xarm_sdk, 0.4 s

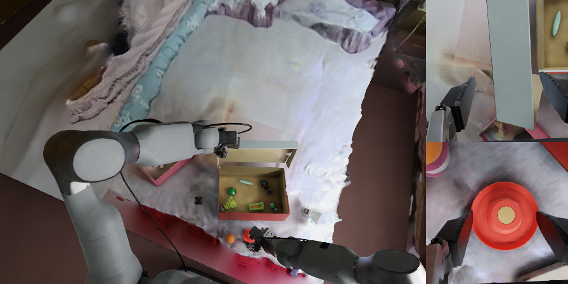R 319 -78 11, 14 38 -91, 94 -34 0, 65. L 566 154 344, 43 -9 -90, -86 -33 -39, 65. Camera 120 29 1289, 41 17 -90, 38 -93 0
right.set_servo_cartesian([319.3, -78.4, 11.4, -179.9, -23.8, 69.8])
right.set_gripper_position(553)
left.set_servo_cartesian([566.0, 153.7, 343.6, -156.7, -12.8, -74.6])
left.set_gripper_position(549)

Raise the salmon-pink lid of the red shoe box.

right.set_servo_cartesian([319.3, -78.5, 11.4, -179.9, -23.8, 69.8])
right.set_gripper_position(418)
left.set_servo_cartesian([567.0, 155.3, 344.7, -156.5, -12.8, -74.5])
left.set_gripper_position(541)
